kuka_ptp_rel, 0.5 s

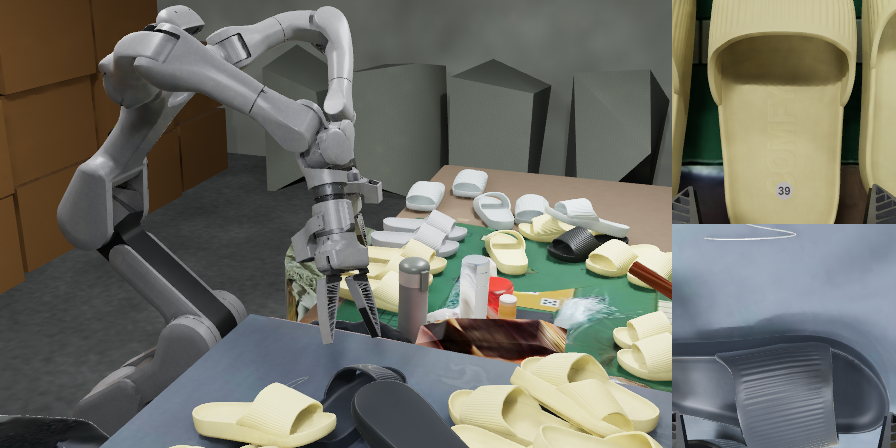R joints 75 -46 -153 -83 -27 28 47, 623 -486 218, 32 -40 -86, 38 89 -27, 116. L joints -69 51 155 -128 -147 7 44, 395 218 66, 17 0 -99, -1 -100 -1, 102. Camera 1026 -1664 879, -32 88 -34, 94 34 0

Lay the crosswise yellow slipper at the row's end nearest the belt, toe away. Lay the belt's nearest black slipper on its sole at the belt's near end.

R: GRIP(117.7)
L: PTP_REL {A1 -6.86, A2 8.13, A3 2.95, A4 3.81, A5 2.85, A6 5.95, A7 -1.15}
L: GRIP(117.7)
